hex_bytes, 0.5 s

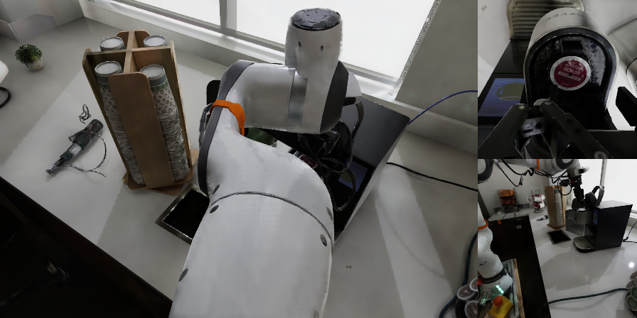R 158 519 500, 15 97 20, -75 -2 66, 63. Camera 866, 0 75 66, 100 0 0

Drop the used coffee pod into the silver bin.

7AA7FB874800800800464
